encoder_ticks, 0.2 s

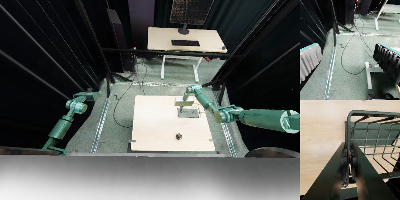R joints -66 85 91 -43 -1 69 14, 478 -318 159, -1 -11 -99, -2 -99 11, 6. L joints 80 88 -94 -78 10 42 -18, 545 465 296, 73 -1 -68, 1 -100 2, 80. Torso joints 126. Base. Camera 60 1 1055, 48 -2 -88, 1 -100 2
1302,3015,3080,1557,2041,2837,2209,6,2962,3053,983,1160,2161,2521,1843,80,126,0,0,2048

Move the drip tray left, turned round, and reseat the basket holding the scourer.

1302,3015,3080,1557,2039,2837,2208,0,2962,3053,983,1161,2161,2520,1843,80,126,0,0,2048
